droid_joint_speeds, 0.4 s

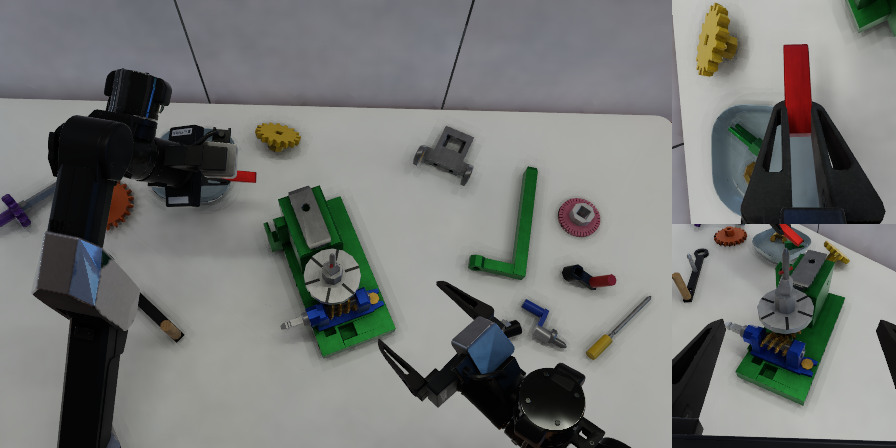R joints 50 71 -33 -27 -5 1, 235 -84 208, 69 68 -24, 71 -71 0, 96. L joints -11 147 -172 89 -26 80, 464 180 103, 26 -53 -81, -95 1 -31, 16. Camera 71 4 894, 38 1 -93, 3 -100 0

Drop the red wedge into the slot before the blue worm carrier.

[0.00, 0.00, 0.00, 0.00, 0.00, 0.00, 0.00, -0.26, -0.34, 0.38, 0.00, 0.27, 0.12, 1.00]
